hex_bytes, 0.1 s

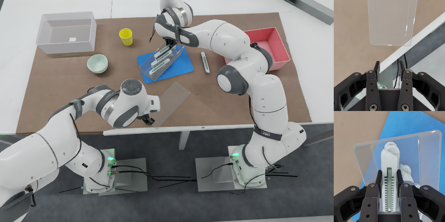R -1 955 794, 0 100 0, 66 -1 -75, 23. L -129 936 322, 0 100 0, 77 0 -64, 41. Camera 1026, -2 93 37, 100 2 0

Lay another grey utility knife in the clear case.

8017FF804800800800FFD800800800800800800871
